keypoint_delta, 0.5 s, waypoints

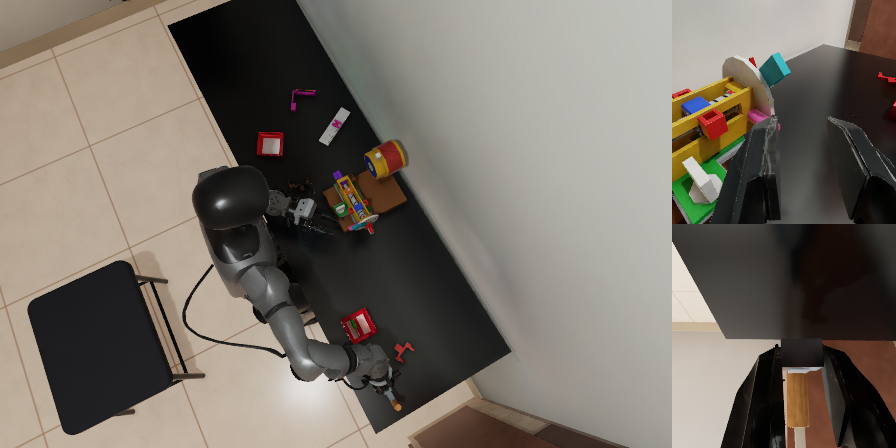R 128 1192 -102, 25 87 -43, 86 0 51, 22. L -8 1131 318, 93 13 -35, -35 0 -94, 29. Camera 1257, 0 96 28, 100 0 0

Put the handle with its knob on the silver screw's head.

R529462610453532631416531608 L500500500502500504499500496
